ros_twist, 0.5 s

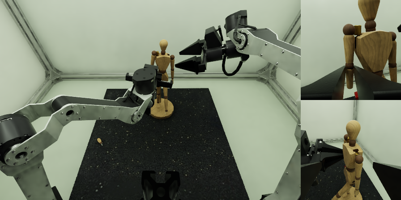R 442 -79 310, 25 90 -34, 96 -27 0, 88. L 458 27 259, 100 -8 -3, -9 -98 -15, 13. Camera -44 9 591, 70 4 -71, 3 -100 -3

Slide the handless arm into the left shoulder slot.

right_twist: {linear: {x: 0.000, y: 0.000, z: 0.000}, angular: {x: 0.00, y: 0.00, z: 0.00}}
right_gripper: {position: 0.087}
left_twist: {linear: {x: 0.002, y: 0.000, z: -0.002}, angular: {x: 0.00, y: 0.00, z: 0.00}}
left_gripper: {position: 0.000}
